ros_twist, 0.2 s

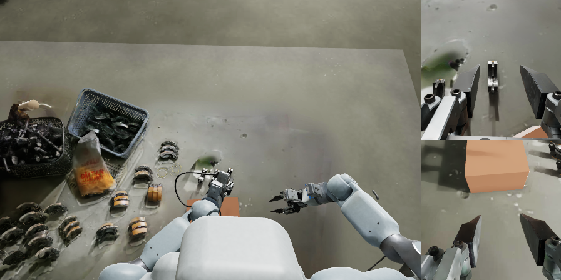R 357 -200 148, -4 70 -71, 100 6 0, 42. L 479 -15 157, 72 -27 -64, -35 -94 0, 42. Camera -1 30 1442, 45 2 -89, 3 -100 -1

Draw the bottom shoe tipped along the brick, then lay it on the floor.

right_twist: {linear: {x: 0.000, y: 0.000, z: 0.000}, angular: {x: 0.00, y: 0.00, z: 0.00}}
right_gripper: {position: 0.042}
left_twist: {linear: {x: -0.002, y: 0.005, z: 0.000}, angular: {x: 0.00, y: 0.00, z: 0.00}}
left_gripper: {position: 0.042}
